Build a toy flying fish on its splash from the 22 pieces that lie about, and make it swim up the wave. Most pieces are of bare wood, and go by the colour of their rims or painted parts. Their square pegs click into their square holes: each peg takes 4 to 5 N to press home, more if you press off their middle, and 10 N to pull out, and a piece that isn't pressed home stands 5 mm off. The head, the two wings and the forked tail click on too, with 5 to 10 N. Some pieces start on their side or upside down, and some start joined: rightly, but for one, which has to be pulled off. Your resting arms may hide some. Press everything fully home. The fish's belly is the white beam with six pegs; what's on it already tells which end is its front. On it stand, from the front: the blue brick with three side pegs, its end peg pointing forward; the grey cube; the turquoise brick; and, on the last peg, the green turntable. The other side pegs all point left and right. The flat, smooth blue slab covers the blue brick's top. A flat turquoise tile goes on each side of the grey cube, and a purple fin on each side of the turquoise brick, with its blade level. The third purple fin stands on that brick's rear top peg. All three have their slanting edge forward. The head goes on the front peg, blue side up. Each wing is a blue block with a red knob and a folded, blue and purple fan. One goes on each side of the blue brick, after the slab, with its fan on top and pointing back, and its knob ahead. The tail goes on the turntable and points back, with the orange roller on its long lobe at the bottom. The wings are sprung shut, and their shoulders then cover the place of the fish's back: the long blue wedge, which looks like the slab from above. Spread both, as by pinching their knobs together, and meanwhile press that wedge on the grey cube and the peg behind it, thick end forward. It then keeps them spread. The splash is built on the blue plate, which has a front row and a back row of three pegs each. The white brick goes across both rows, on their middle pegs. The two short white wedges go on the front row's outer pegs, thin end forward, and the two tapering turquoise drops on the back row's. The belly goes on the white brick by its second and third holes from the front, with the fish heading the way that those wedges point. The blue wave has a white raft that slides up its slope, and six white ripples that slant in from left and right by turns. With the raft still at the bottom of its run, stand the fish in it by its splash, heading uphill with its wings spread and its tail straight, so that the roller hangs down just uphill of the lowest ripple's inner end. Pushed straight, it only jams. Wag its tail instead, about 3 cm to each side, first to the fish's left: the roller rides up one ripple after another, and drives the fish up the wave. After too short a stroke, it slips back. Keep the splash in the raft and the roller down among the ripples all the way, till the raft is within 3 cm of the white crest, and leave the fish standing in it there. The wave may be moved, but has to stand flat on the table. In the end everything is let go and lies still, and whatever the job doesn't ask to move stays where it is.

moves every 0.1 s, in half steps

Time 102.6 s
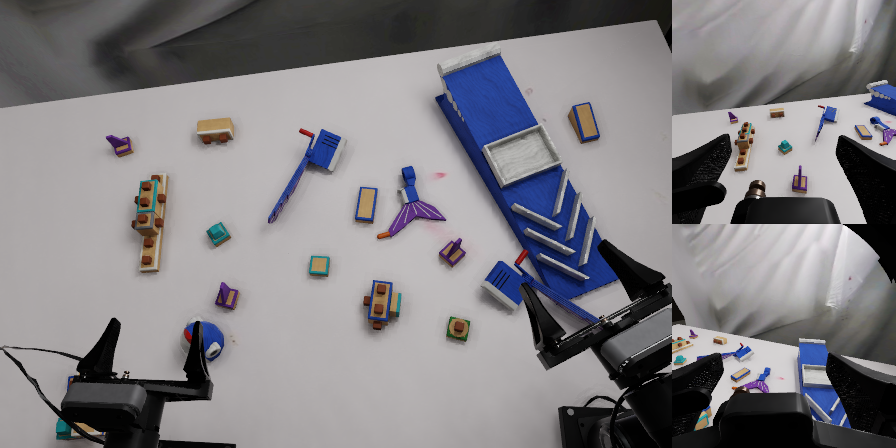C565 R550652301458501591591496542099 L427661291504513599599509495100

L501474504499502504500
L500450511495502509500
L502414530485506518500
L505392546476508526500
L506396568470512532500
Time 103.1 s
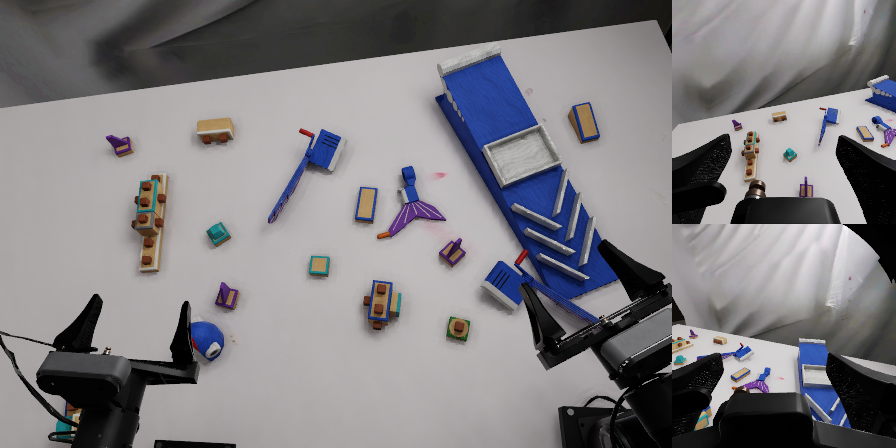C565 R550652301458501591591496542099 L427649295505520598599515492100

L505410582467514535500
L509444588465516532500
L514468588465518528500
L514488564474514519500
L528502559474520519500
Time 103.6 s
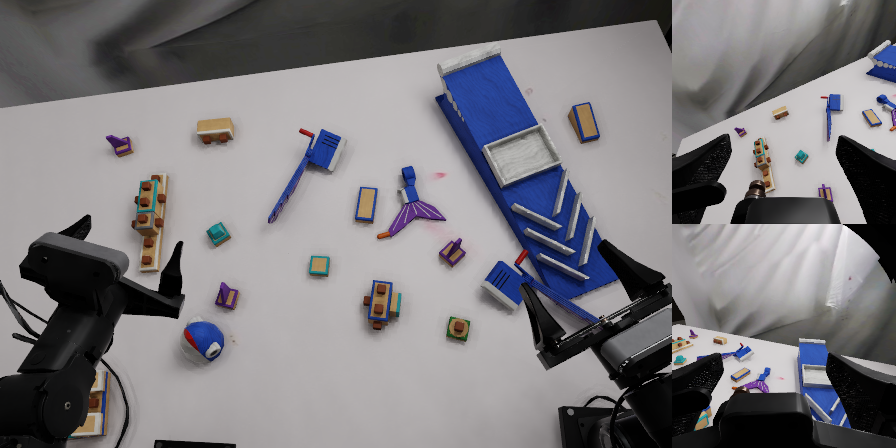C565 R550652301458501591591496542099 L429636312508543590592532476100

L539510563473524518500
L534510548478520514500
L542518544480522514500
L552528546477526517500
L545520535483522513500
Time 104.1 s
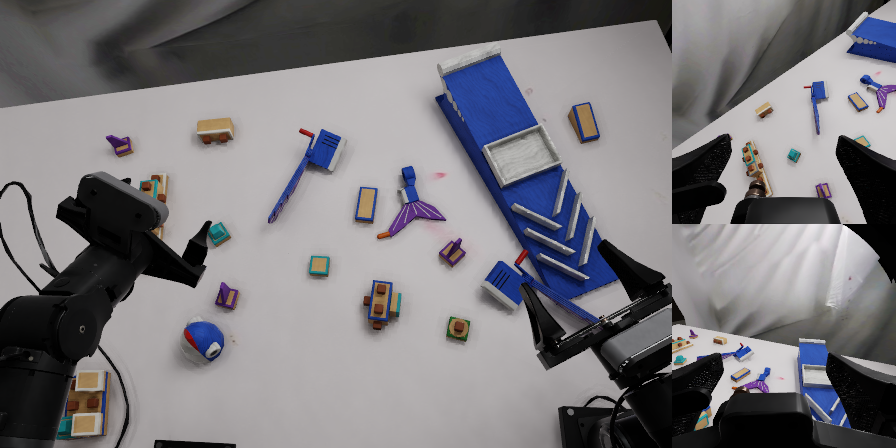C565 R550652301458501591591496542099 L437639322516558580583536457100

L550528532480524514500
L559536531479528516500
L554530527483524513500
L558536522483526513500
L563540520480528514500
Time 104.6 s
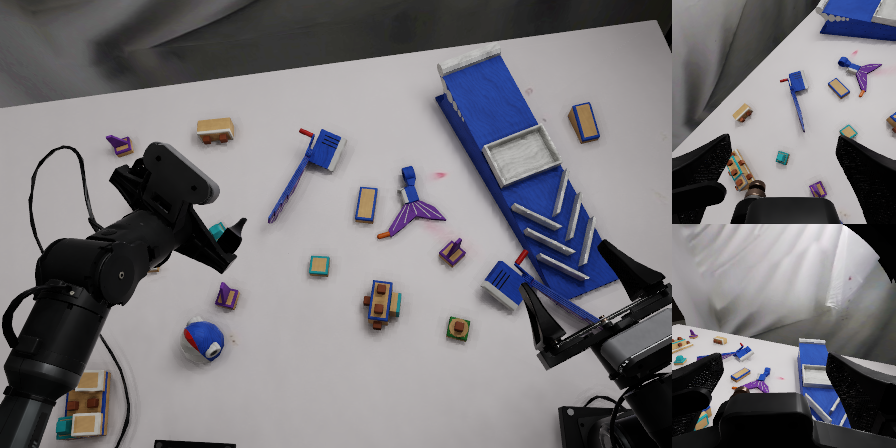C565 R550652301458501591591496542099 L447646327523570568571536439100

L558536516483524513500
L562542511482526515500
L566546506482528515500
L559542506485524514500
L561548500484526516500
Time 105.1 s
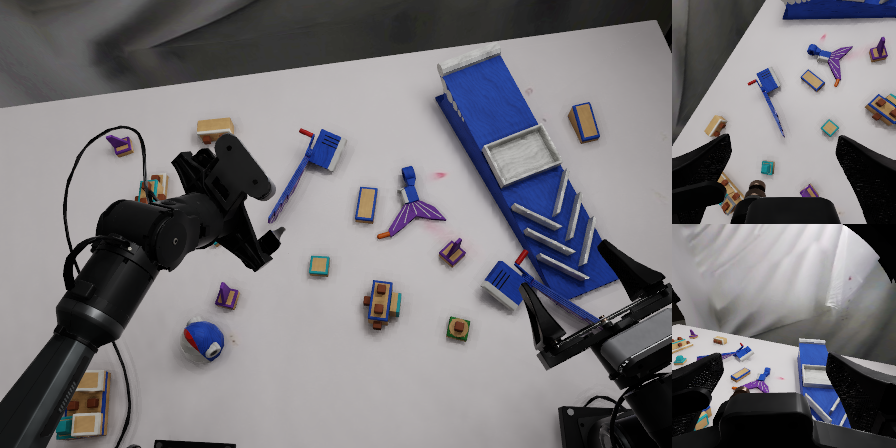C565 R550652301458501591591496542099 L458654329526579555557533425100

L565552497481528517500
L559548495484526516500
L558550491484526516500
L562554486483526517500
L556550486484526516500
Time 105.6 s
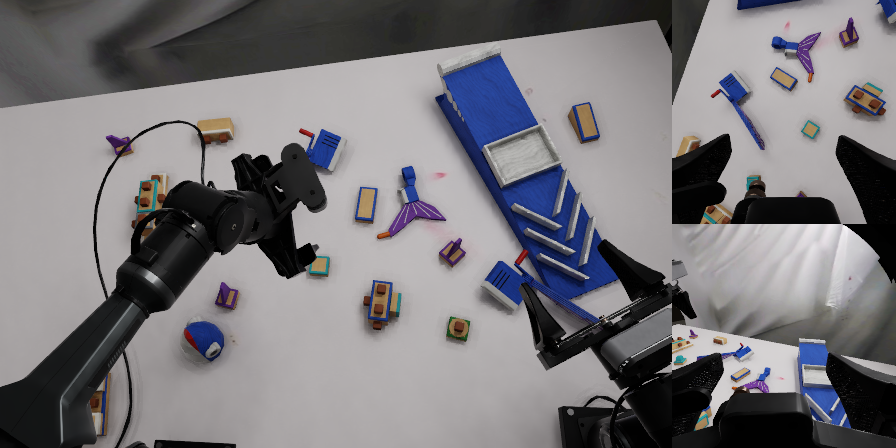C565 R550652301458501591591496542099 L470664328526587541540529413100

L555554481483526517500
L555558477483528517500
L551554476484526516500
L550558473483526517500
L551560469483526519500
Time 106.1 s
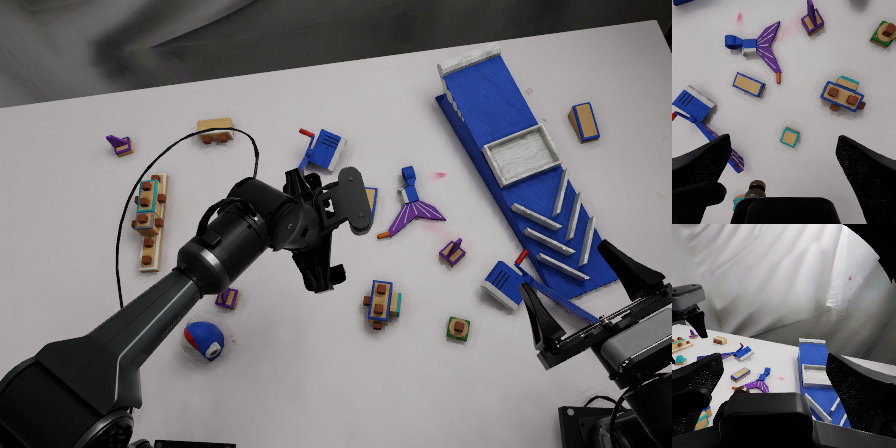C565 R550652301458501591591496542099 L482676323522594525519521404100

L547556470485524518500
L542558466485526518500
L541562461484528520500
L538558465485526518500
L532556464485524518500
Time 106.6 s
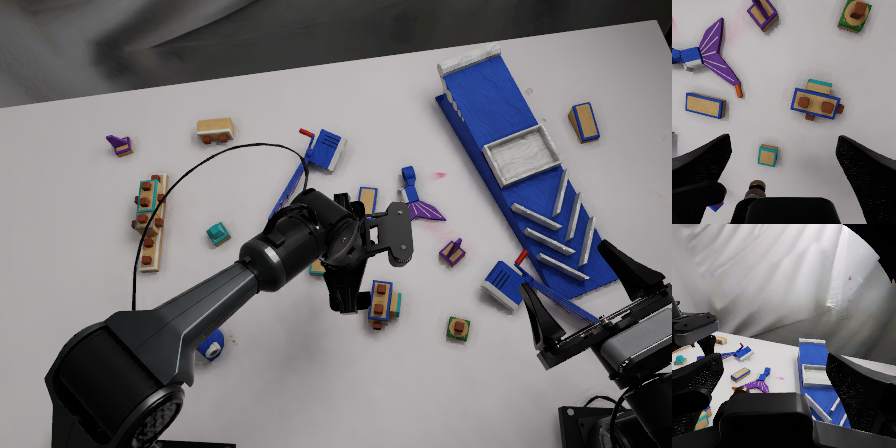C565 R550652301458501591591496542099 L490687316514598513502513401100

L524550468488520517500
L519544471488518515500
L517536476491516514500
L514530479492514512500
L510522484495510509500
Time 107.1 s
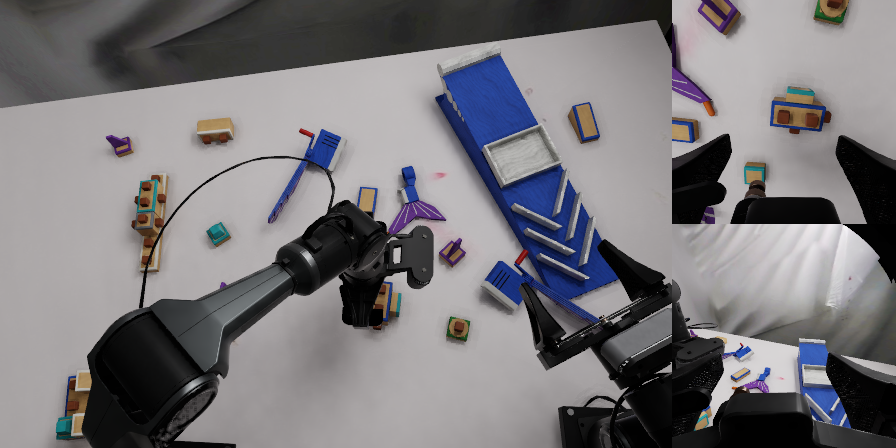C565 R550652301458501591591496542099 L494695311506600505490505401100

L507518487495508507500
L507516487495508507500
L507518487495508507500
L507520486495508507500
L505520485494508506500
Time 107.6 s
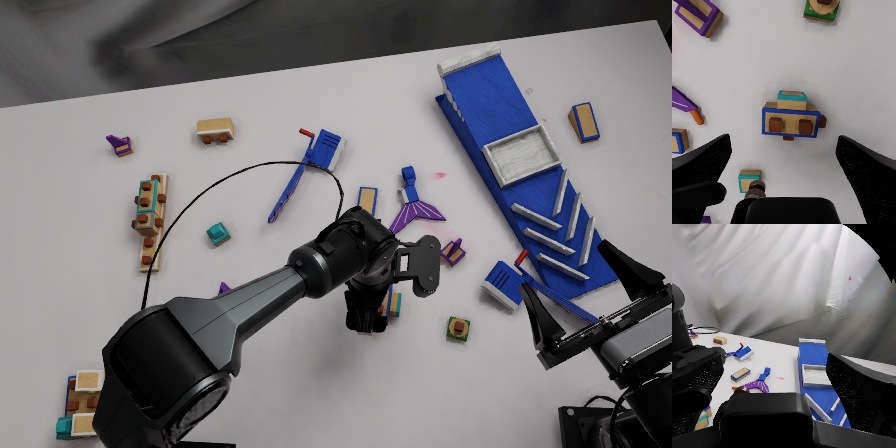C565 R550652301458501591591496542099 L495698310503600503487503401100

L504516489495508507500
L503512491496506505500
L502508494497506503500
L502506494
L501504496
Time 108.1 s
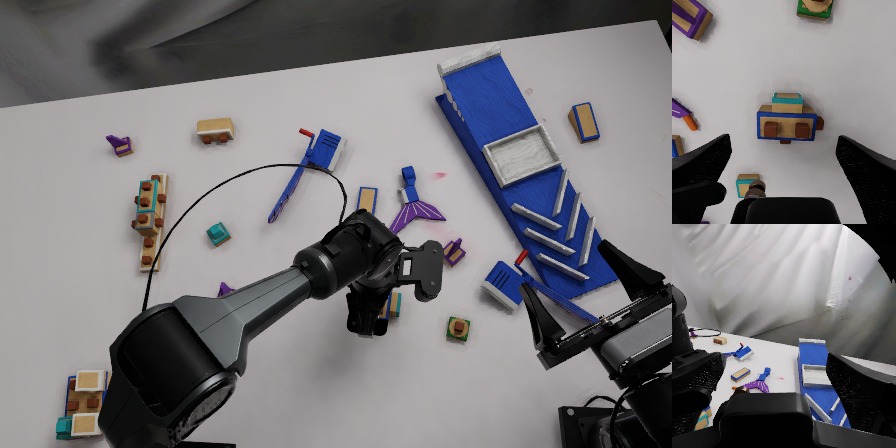C565 R550652301458501591591496542099 L495699309502600502484502401100

L501504496
L501504496
L499506496
L499506496
L499506496
L499506496
L499506496
L501504496
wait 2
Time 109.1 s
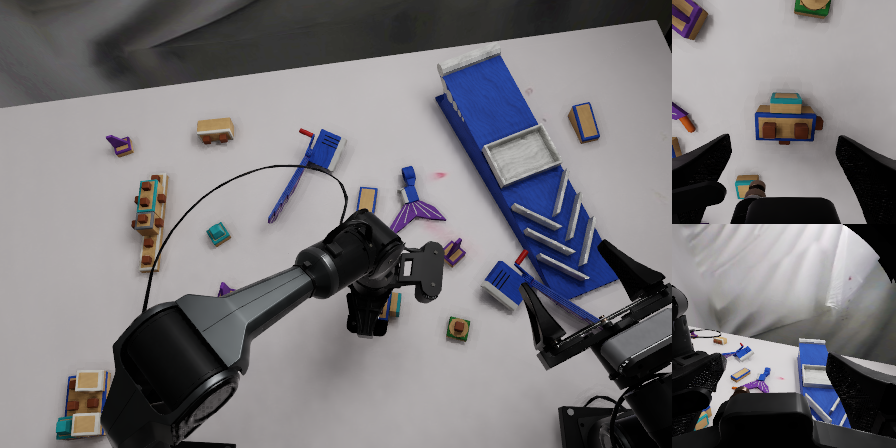C565 R550652301458501591591496542099 L495700308501600501483501402100

hold
hold
L503512491499502502500
L505524485
L505532487
L501536492
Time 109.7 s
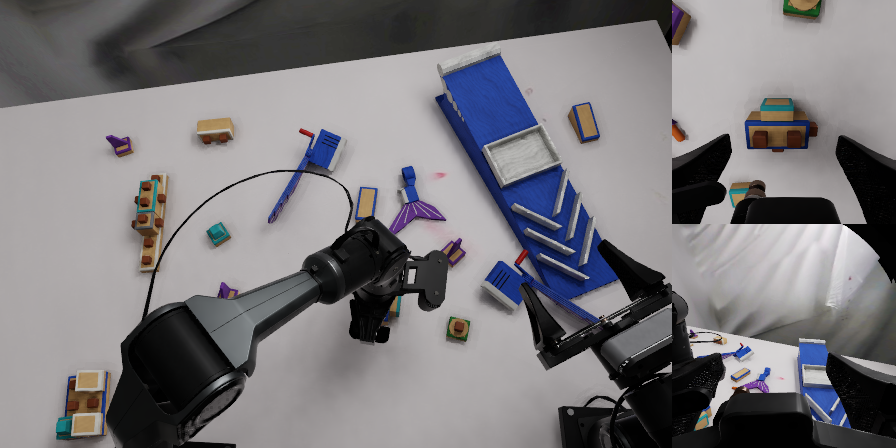C565 R550652301458501591591496542099 L496703306499600500480499402100

L501528498
L499524502
L499522502
L499522502
L500516500
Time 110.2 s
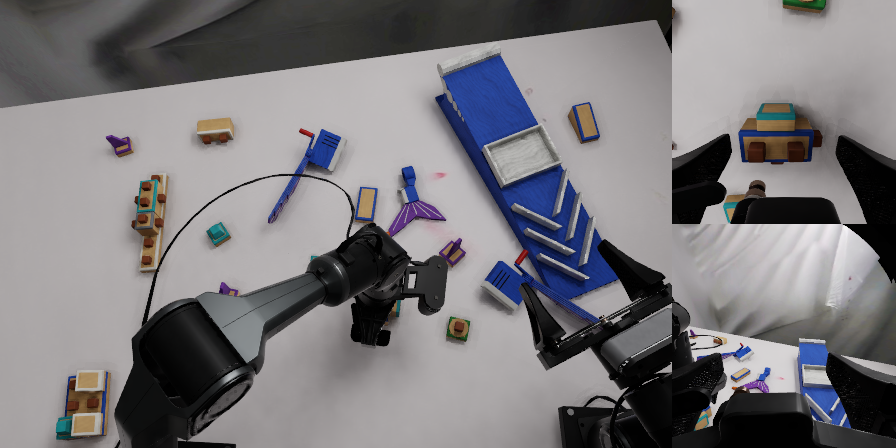C565 R550652301458501591591496542099 L496707306499600500480499402100

L498516499
L498518499
L498518499
L498516499
L500512500
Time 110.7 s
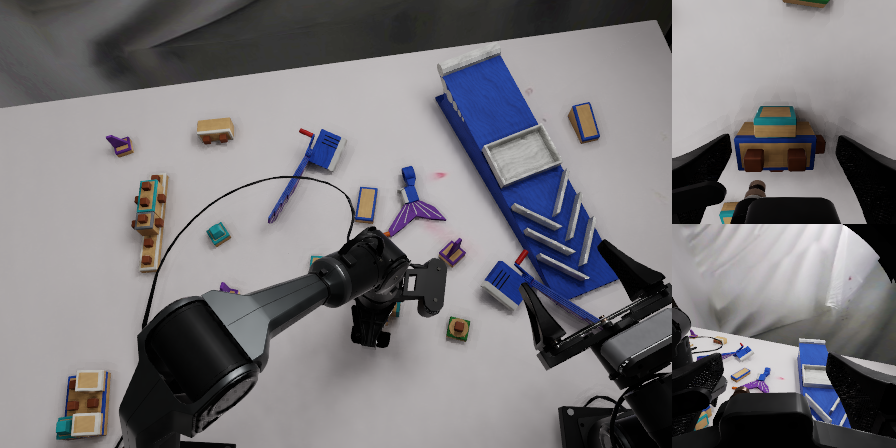C565 R550652301458501591591496542099 L496709306499600500480499402100

L500508500
L498506499
L498504499
L498504499
L498504499
L498504499
hold
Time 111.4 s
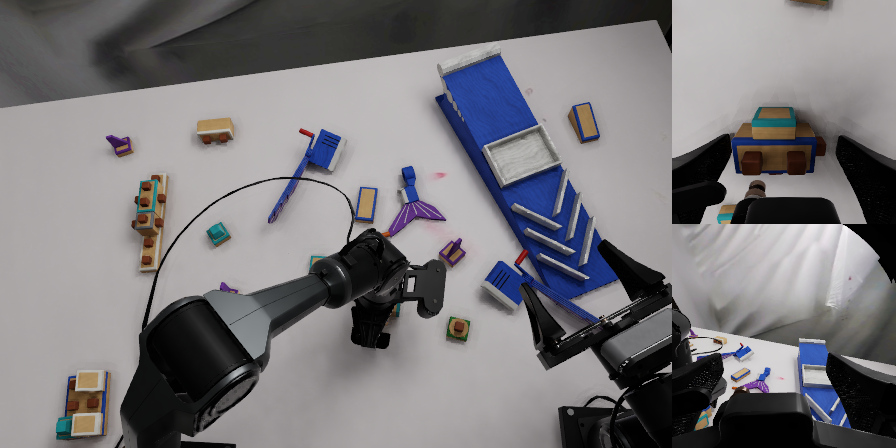C565 R550652301458501591591496542099 L496710306499600500481500402100

hold
hold
L501498503502500501460
L501498503502502501460
L502500501500502500460
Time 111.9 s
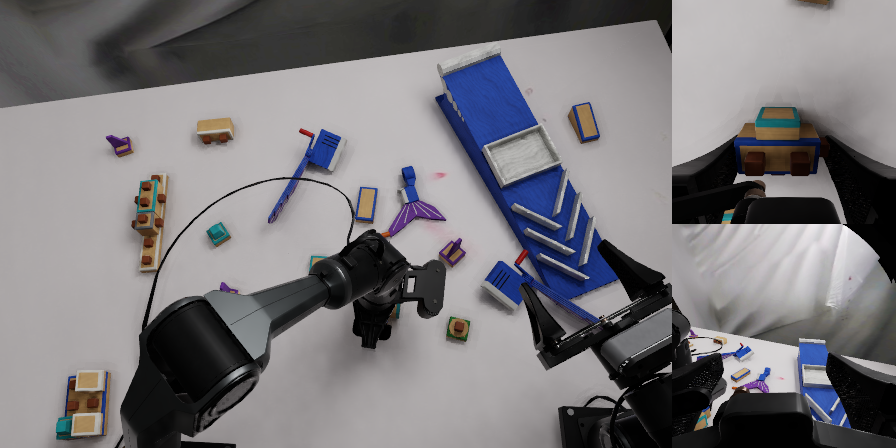C565 R550652301458501591591496542099 L496710306499600500481500402074

L500500500500500500460
L500498500500500500460
L500498500500502500460
R512482515499508496460 L500484500
R526464528501516492460 L500470500
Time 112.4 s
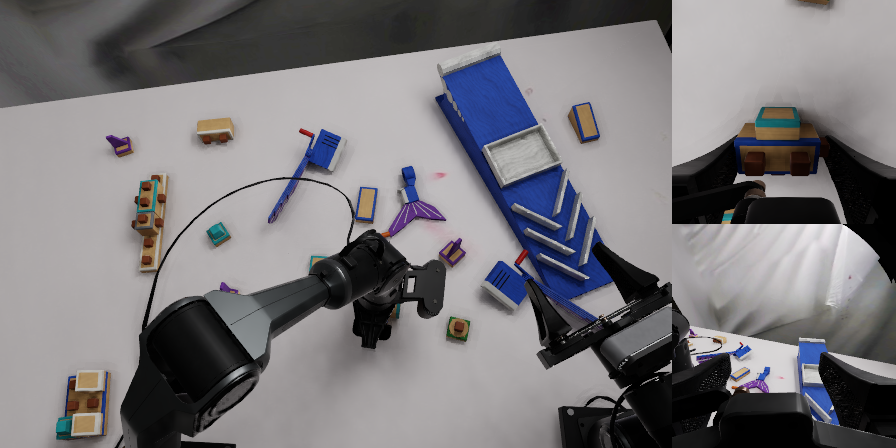C565 R550652301458502591591496542085 L496710306499600500481500402074

R533442544504520489469 L499462502
R536428553507522486489 L503456503
R535424557510522484500 L505454504
R525442543509516486500 L503462503
R514448550509514486500 L497466503505502493490
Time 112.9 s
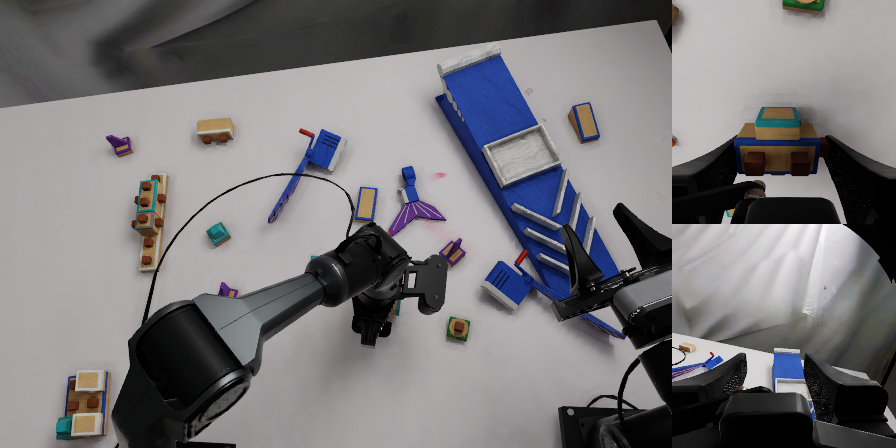C565 R557640311471502596595489529054 L496705306499600500481500402074

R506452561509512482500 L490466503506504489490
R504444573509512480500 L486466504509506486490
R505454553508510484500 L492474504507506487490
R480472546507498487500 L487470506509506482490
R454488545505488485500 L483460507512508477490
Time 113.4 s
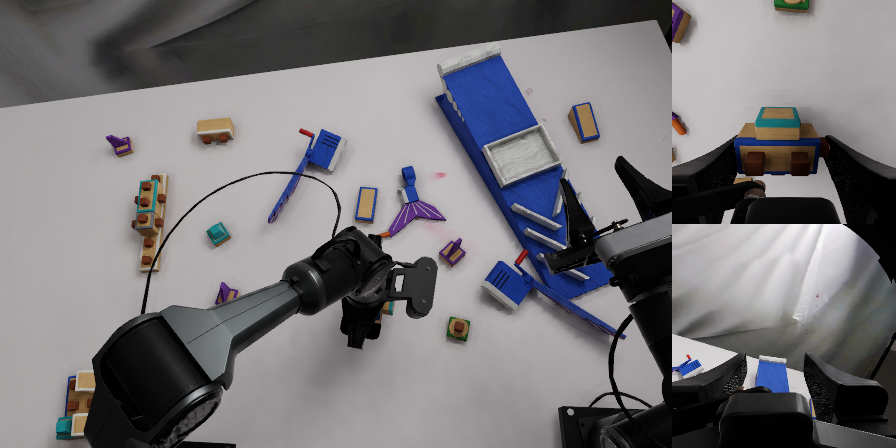C565 R556633321476503597595478524054 L494701305505600504478505403074

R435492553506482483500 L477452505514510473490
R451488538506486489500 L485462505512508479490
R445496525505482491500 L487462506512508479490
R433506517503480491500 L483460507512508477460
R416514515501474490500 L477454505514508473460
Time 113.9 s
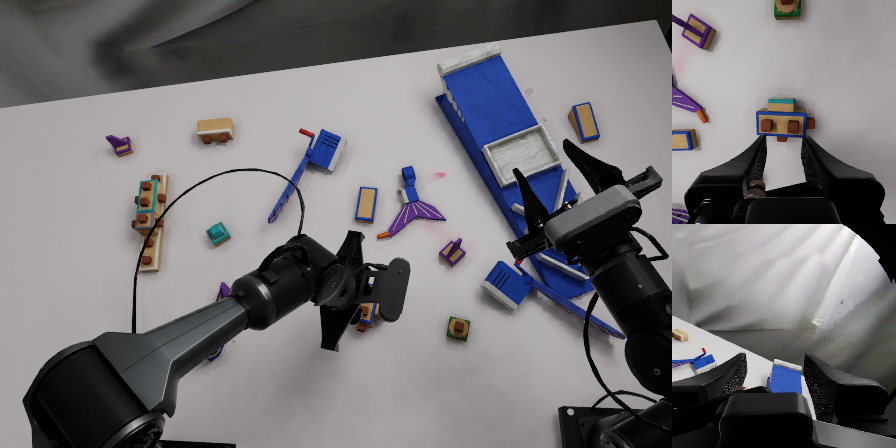C565 R545636328465506594588469535054 L489694305520597510473516405032

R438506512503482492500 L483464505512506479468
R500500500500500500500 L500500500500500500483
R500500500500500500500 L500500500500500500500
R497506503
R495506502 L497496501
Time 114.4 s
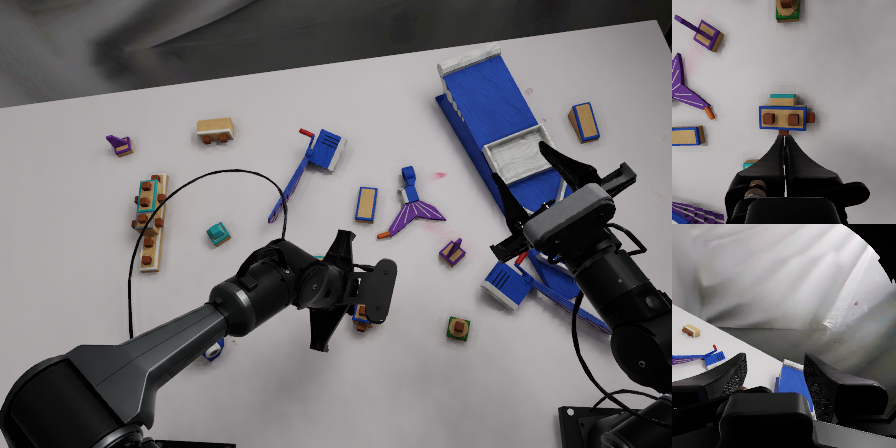C565 R539638329460509591585467541054 L487692305525596513473520406000

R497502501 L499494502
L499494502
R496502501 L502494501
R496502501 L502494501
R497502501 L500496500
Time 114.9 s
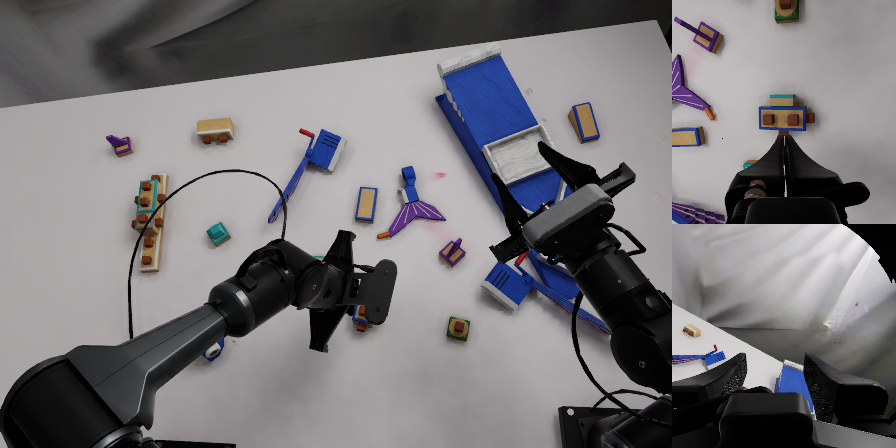C565 R539638328460509591585467541054 L487692305526596513472520406000

L500496500
R497502501 L500496500
R497504503 L505498504499500502540
R497504503 L509500505499498504540
L511512504493498514540
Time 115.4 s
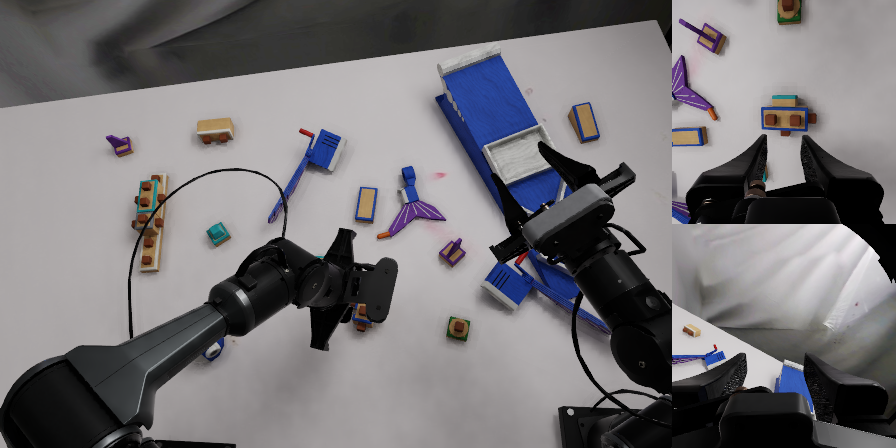C565 R539638328460509591585467541054 L488691306526596513472520406031

L511524504488496521540
L507526498486498523540
L503524499488498521535
L503522499489498519519
L504522499491498520506
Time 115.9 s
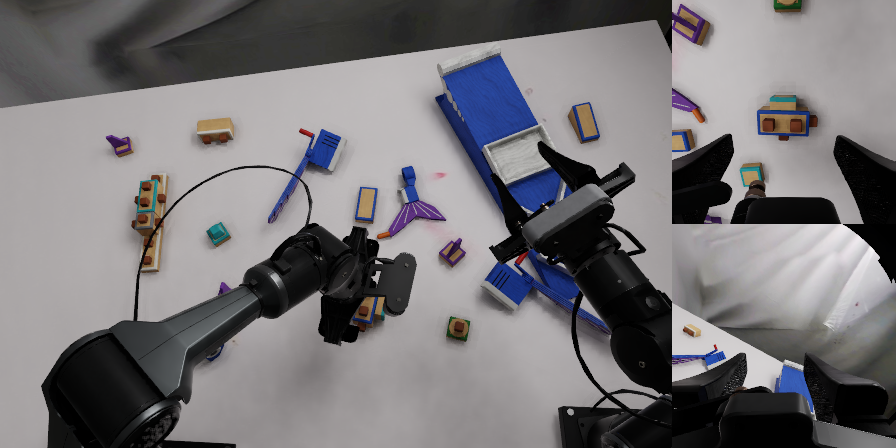C565 R539638328460509591585467541054 L490695307513599507472510404096

L504522499491496520500
L503520499491496520500
L500520500493496519500
L498514499495498515500
L498508499497500509500
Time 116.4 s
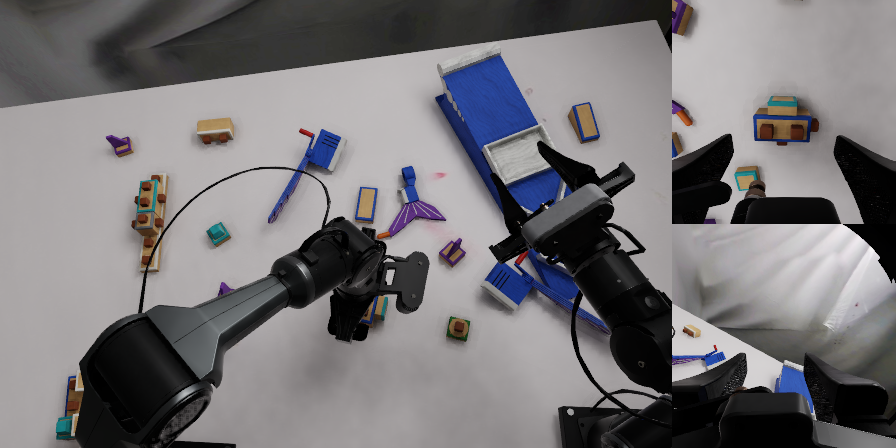C565 R539638328460509591585467541054 L491698307504600503474504404096

L498504499498500506500
L500504500
L500504500
L500504500
L499504497
L499504497
L499504497
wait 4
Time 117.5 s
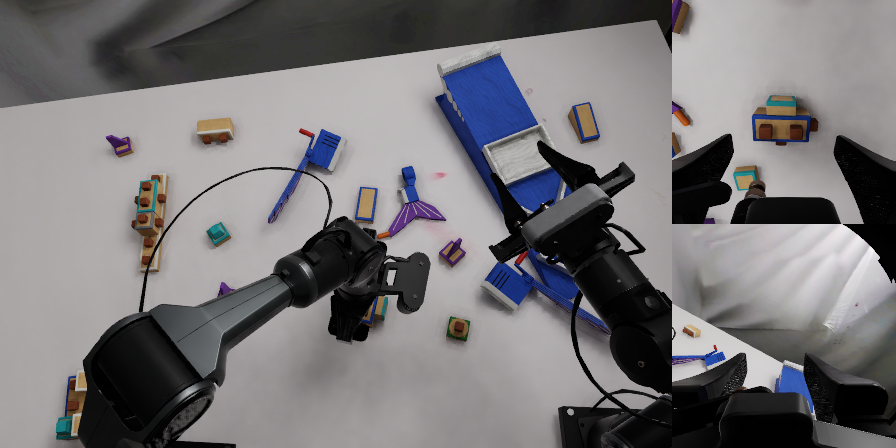C565 R539638329460509591585467541054 L490698306503600502474503404096

hold
hold
hold
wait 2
L501512498499502504500
L499524496497502508500
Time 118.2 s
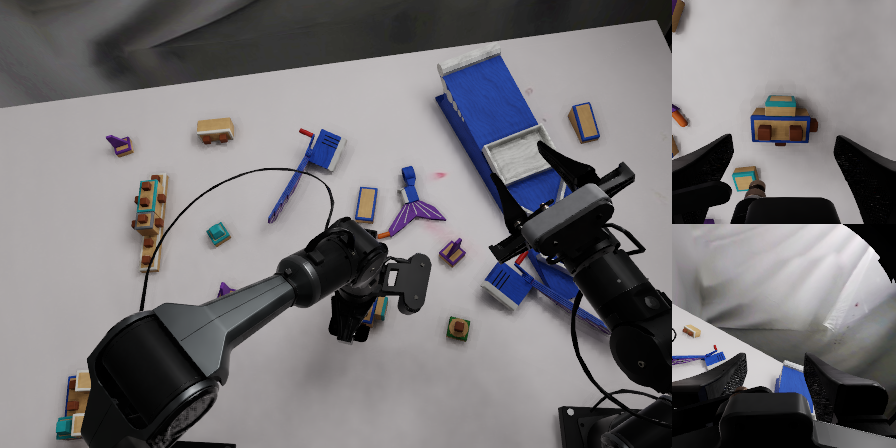C565 R539638329460509591585467541054 L490700306501600501473501404096

L499534497498502506500
L499536497
L500528500
L500526500
L500524500
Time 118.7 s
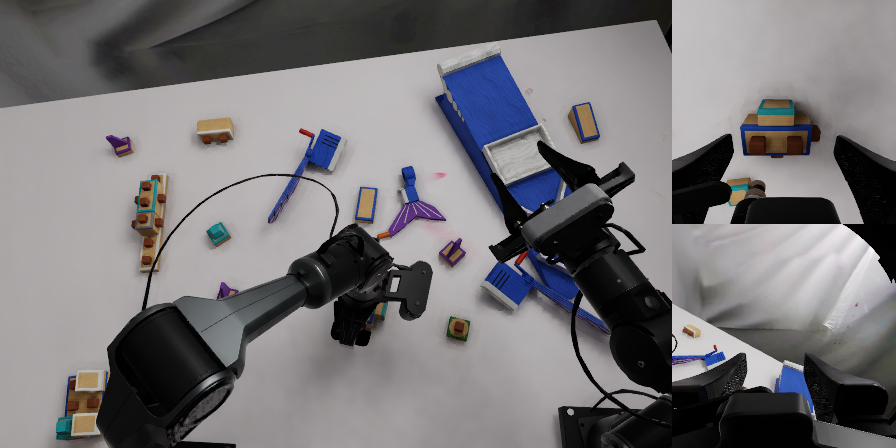C565 R539638329460509591585467541054 L490705306498600500473499404096

L500524500
L498520499
L498518499
L498518499
L498516499
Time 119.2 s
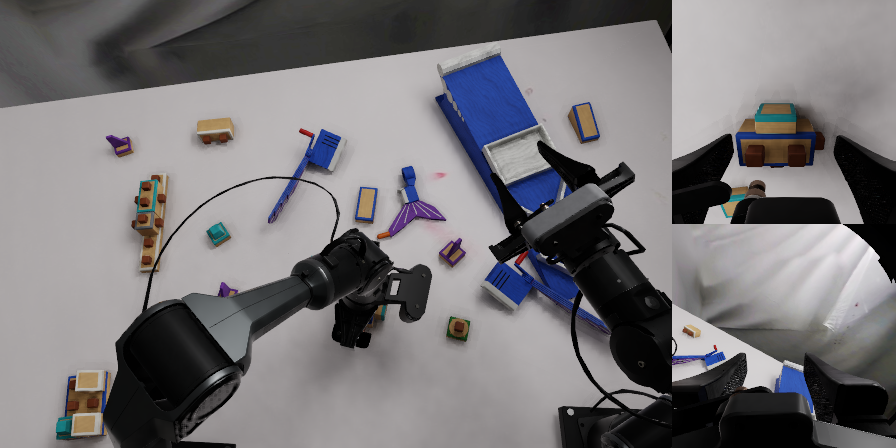C565 R539638329460509591585467541054 L490709306498600500473499404096

L498514499
L498514499
L498510499
L498508499
L498506499
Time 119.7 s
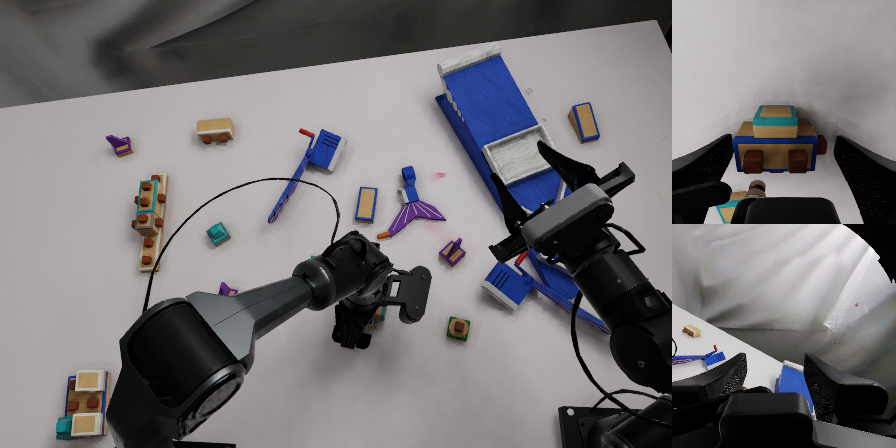C565 R539638329460509591585467541054 L490710306498600500473500404096

L498506499
L498504499
L498504499
hold
hold
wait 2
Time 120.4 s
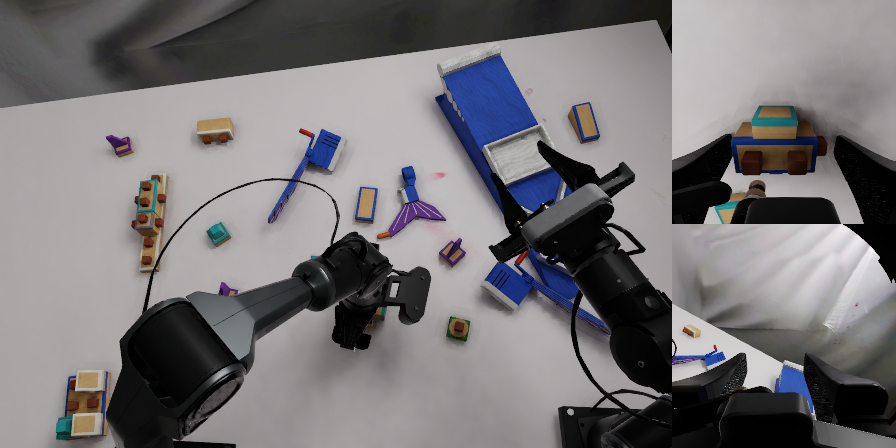C565 R539638329460509591585467541054 L490710306498600500473500404096

hold
hold
L500500500500500500460
L500500500500500500460
L500500500500500500460
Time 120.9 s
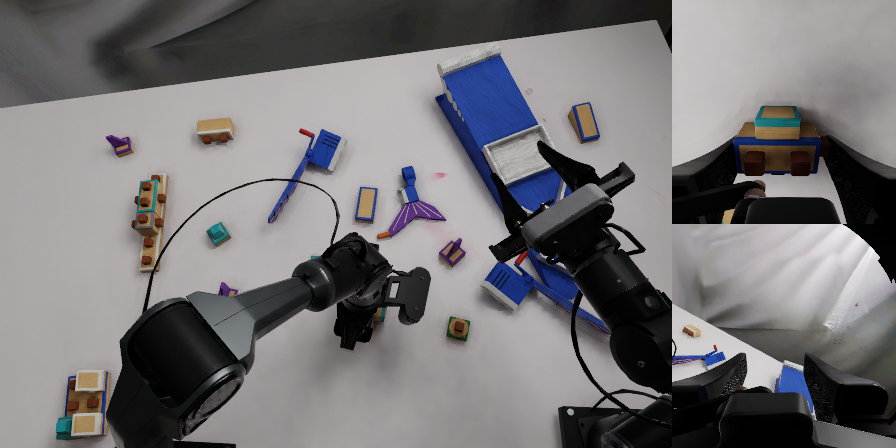C565 R539638329460509591585467541054 L490710306498600500473500404074

L500500500500500500460
L500500500500500500460
L500500500500500500460
L500486500
L500470500
L500456500
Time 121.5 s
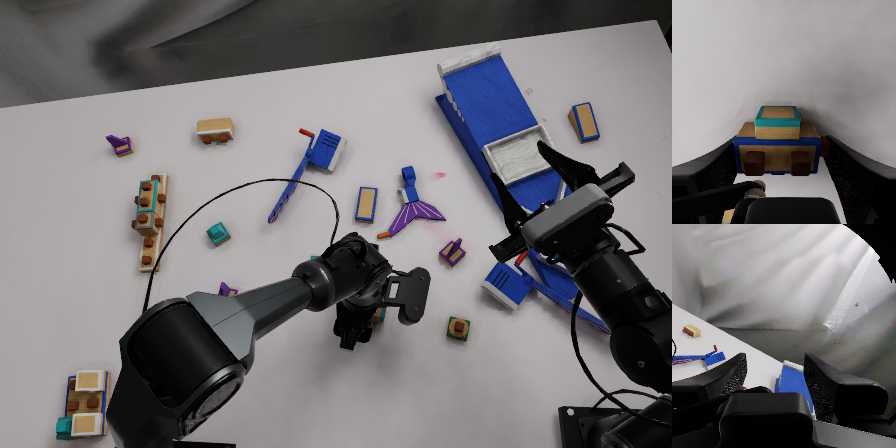C565 R539638329460509591585467541054 L490710305498600500473499404074

L502444501
L501442504505502491490
L494446504510502484490
L485442505514506473490
L479436505517508464490
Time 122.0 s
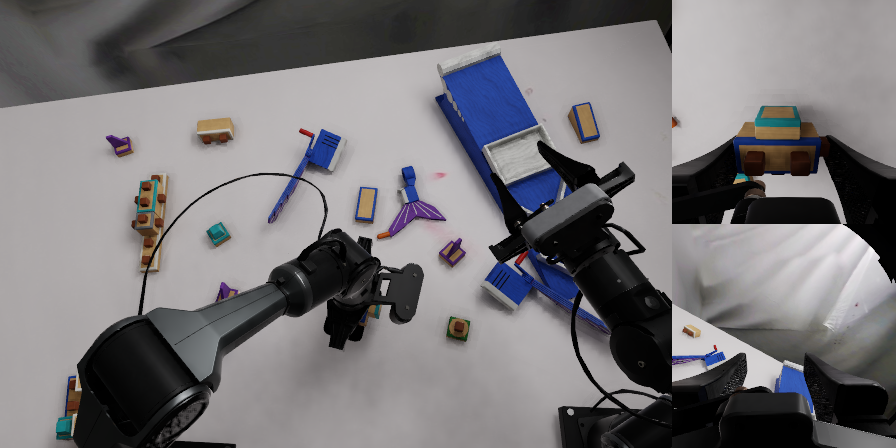C565 R539638329460509591585467541054 L488700305505600504470505405074

R484512490499492497500 L480430508522508457490
R467526480498486495500 L482428509522508455490
R450542468494478494500 L485432507521508459490
R441554462493474491500 L487438508520508462490
R445556464493474491500 L488444509518506468490
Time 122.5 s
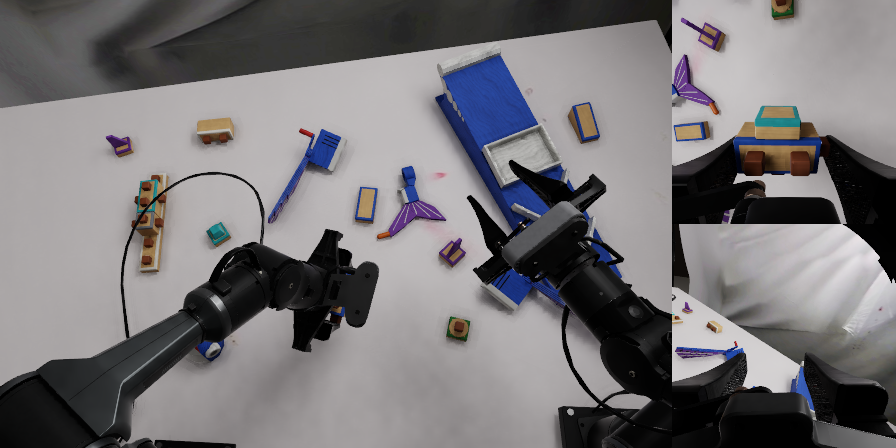C565 R531644324449512585578465552054 L483689305532594515469525408074

R443554463493472491500 L491454507516504474490
R440554460493472491500 L494462506512502479490
R442552460493472491500 L496466505510502482490
R442554459493474491500 L500474506507500487490
R442556459493472491500 L502480507505500491490
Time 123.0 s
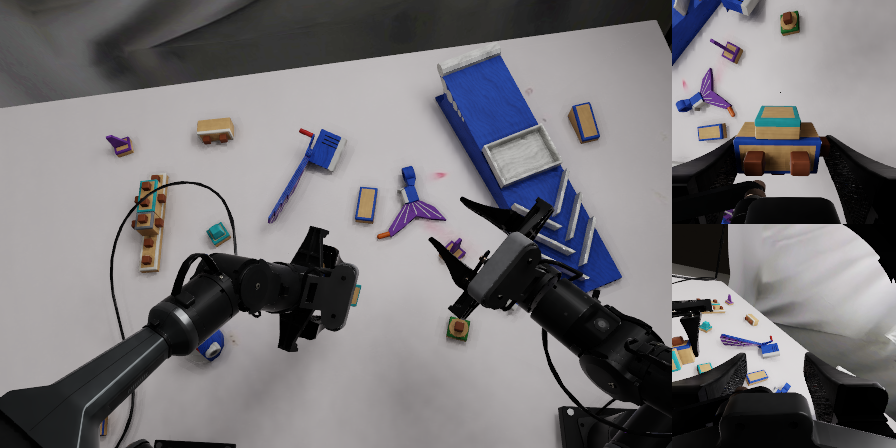C565 R518654317434520573564463567054 L481684305542589518469533411074

R444552459493474491500 L502484505505498493490
R444552459493472491500 L502486505504498495490
R441556458493472491500 L502486505504498495490
R444552459494472494500 L502486505
R448548461494474494500 L502486505
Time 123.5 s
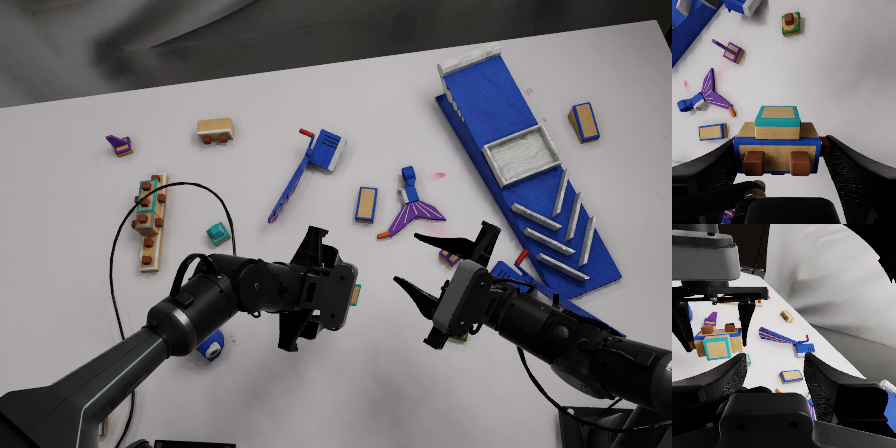C565 R506665309423528558547463580054 L481684306542589519470533411074

R456544463494478494500 L502486505
R463538468494480494500 L502486505
R469528474496484494500 L501488504
R473520480497486497500 L501492504
R479510486498492499500 L501496503
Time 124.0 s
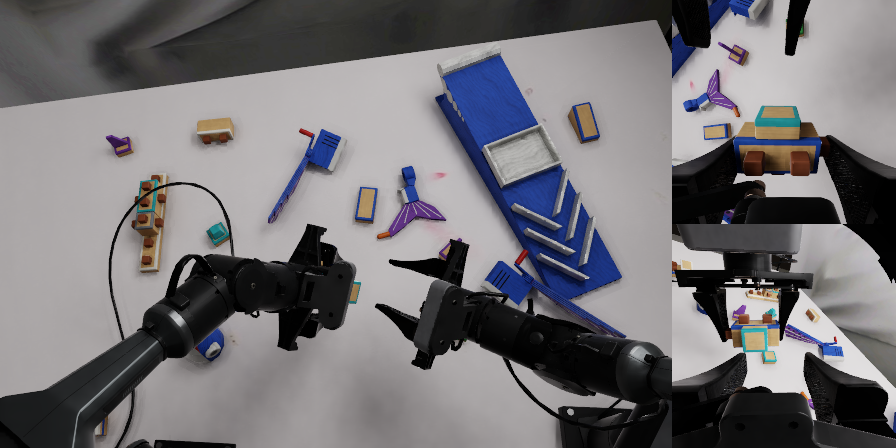C565 R499672304419534547535463586054 L482683306544588520471535411074

R482506490497494501500
R486506491497494501500
R486506493498494499500
R486506491498494499500
R484506490498494499500
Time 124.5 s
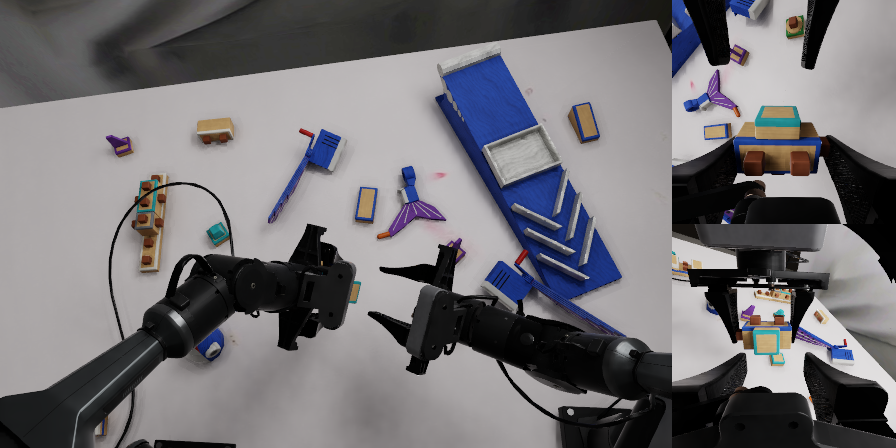C565 R496674302417536543531464588054 L482683306544588520471535411074

R486506491498494499500
R489504494
R493500495
R496498499
R496496499
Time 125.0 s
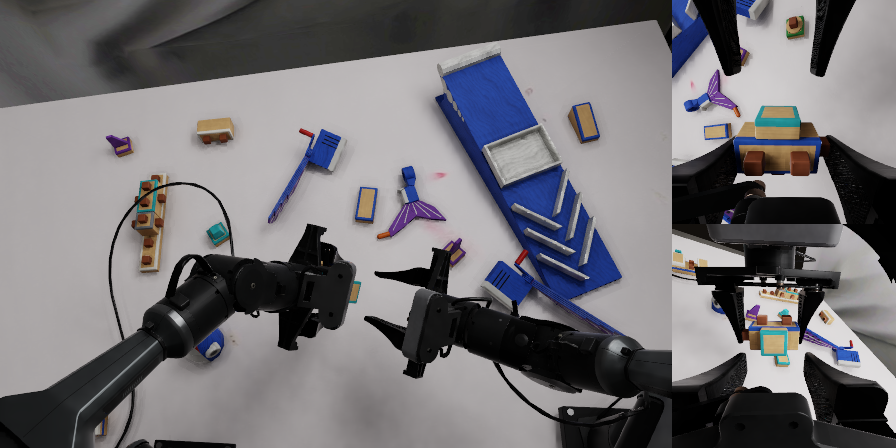C565 R495675301417537541529464589054 L482683306544587520471535411074

R498496499
R498496499
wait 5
R485500499
R471500498501498503500
R466506505
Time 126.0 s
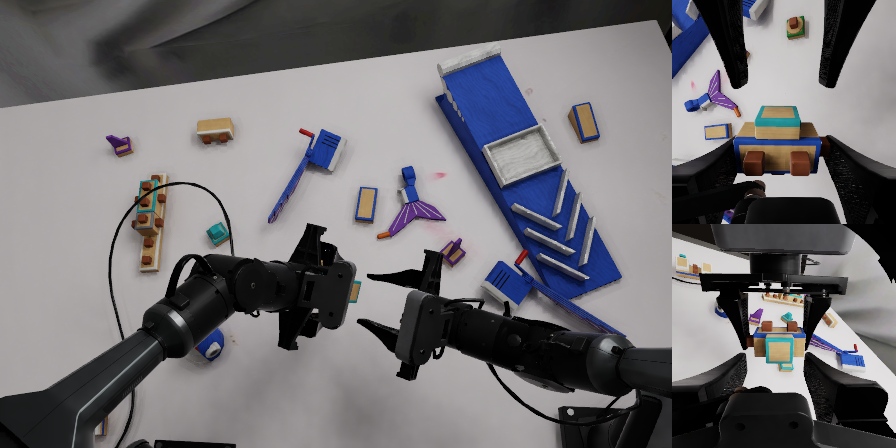C565 R492675300416536540527465590054 L482683306544587520471535411074

R470508513
R481508512
R483508511
R485506512
R485506512
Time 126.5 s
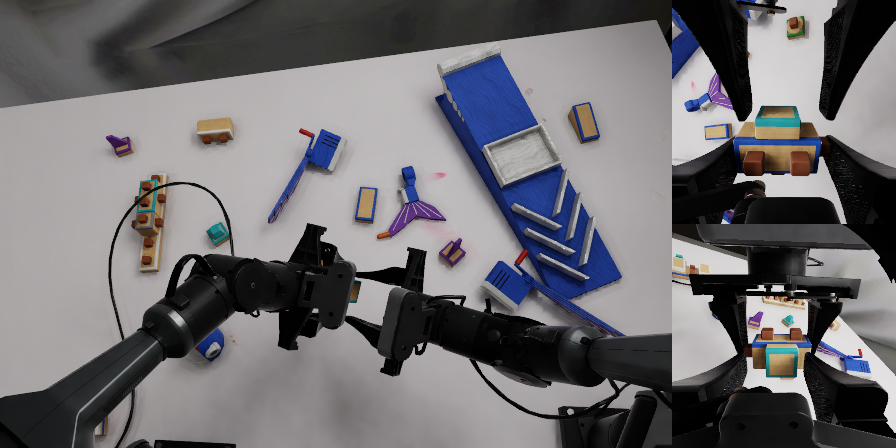C565 R487677302415535540527465590054 L482683306544587520471535411074

R490504509
R491506507
R490506509
R490506509
R493504508
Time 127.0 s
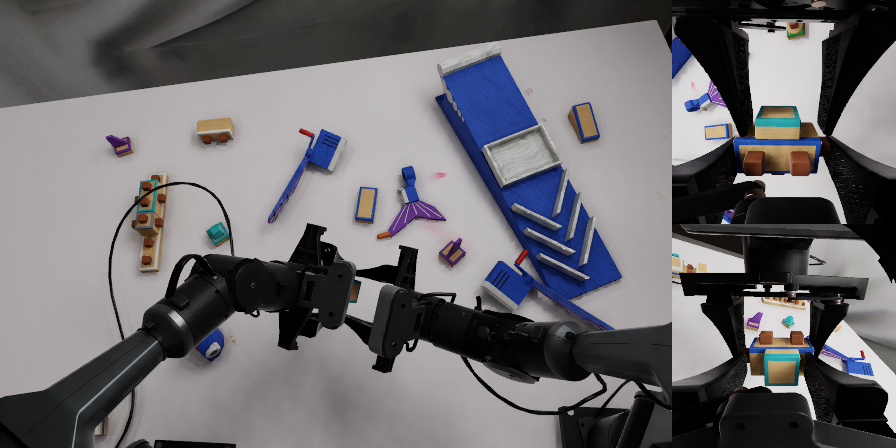C565 R484678303415535540527465590054 L482683306544587520471535411074

R495502507
R498502506
R501502504
R501502503
hold
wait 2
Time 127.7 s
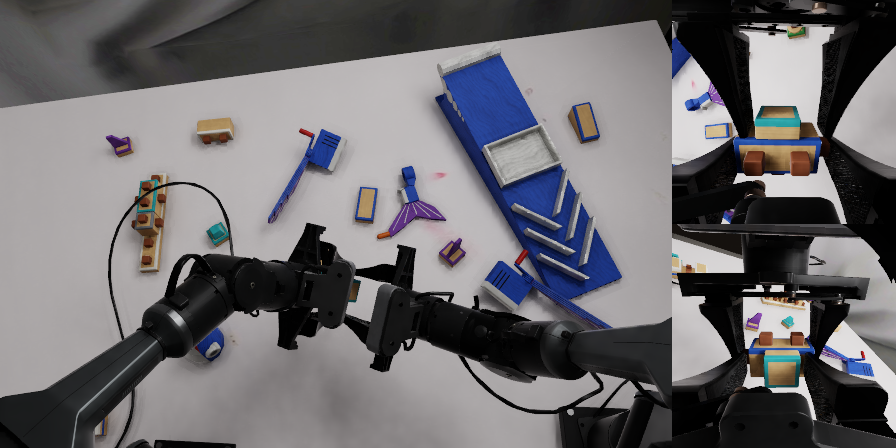C565 R484678304415535540528465590054 L482683306544587521472535411074

hold
hold
hold
hold
R501502503500500500460
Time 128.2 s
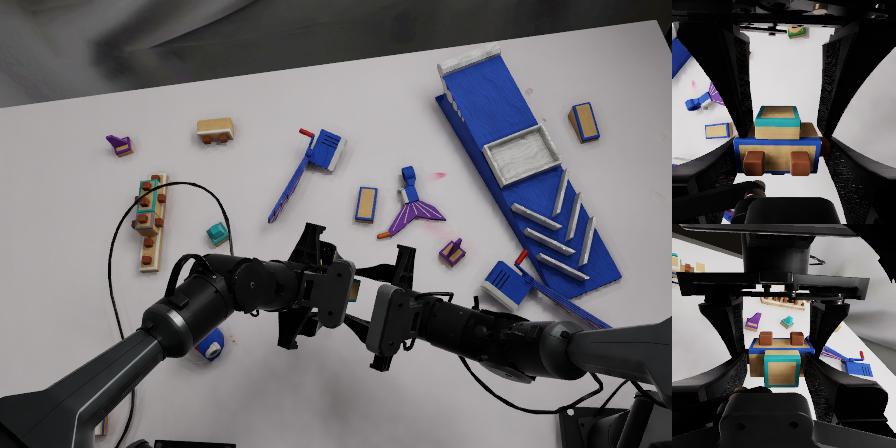C565 R484678304415535540528465589054 L482683306544587521472535411074

R501502503498500499460
R502500501501500498461
R499502496499498497471
R499504496499498497471
R499504496499498497471
R502504494 L494502504
R502504494 L488504509501498503490
R504504495 L486506510502498505490
R506504494 L481508512502496505490
R507504492 L476512515502496505490
R509504493 L473514518502494507490
R507506492506510500490 L473512518502494507490
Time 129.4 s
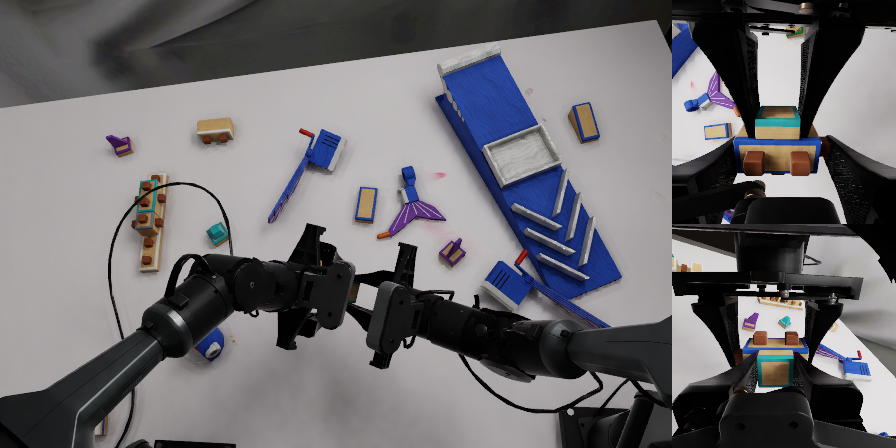C565 R484678305416534542530465589030 L481683306544588520471535411074

R508506490512522502490 L473512516502494507490
R508506490512520502490 L475512517502494507490
R512504491506510500490 L477512517501490504490
R512504496498490495490 L479512518497484501490
R512504496490476492490 L477512517496482501490
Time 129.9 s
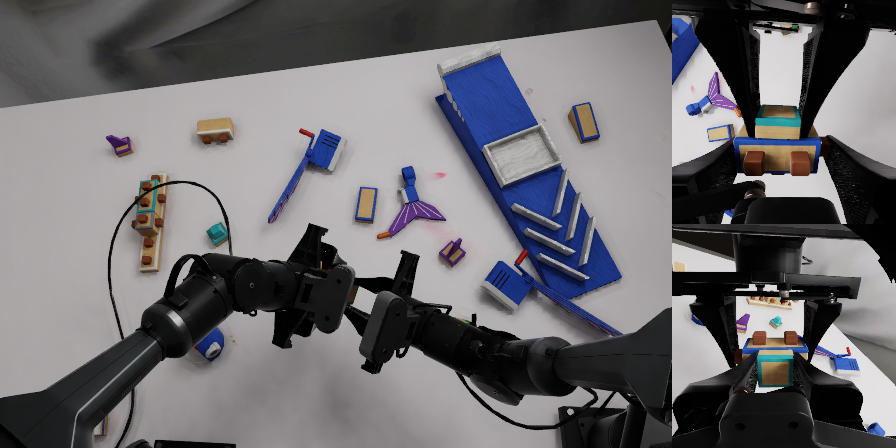C565 R484678305418531548536462585030 L481683306543588521466537414074

R511504493483464488490 L478512515496482501490
R510506489479460486490 L476514513499488504490
R511508487485472488490 L476514513500492506490
R510508484490486492490 L477514511502498507490
R514510484499504496490 L459524521506504513490
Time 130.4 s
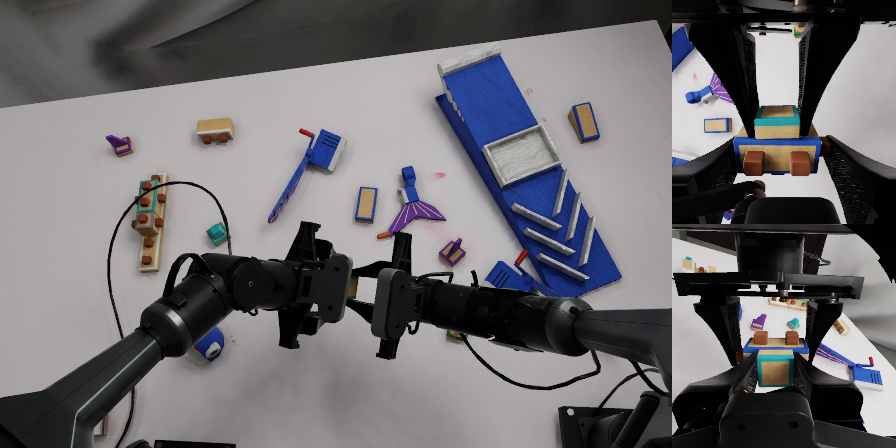C565 R484677306413537531519468593030 L481682307544587521478534409074

R519510483504516499490 L445530529509504518490
R522512480506520500490 L437534533510502520490
R521510482508520501490 L440532532506496519490
R517510483508518501490 L448530528505494517490
R506502494506512502490 L486516504500500506490
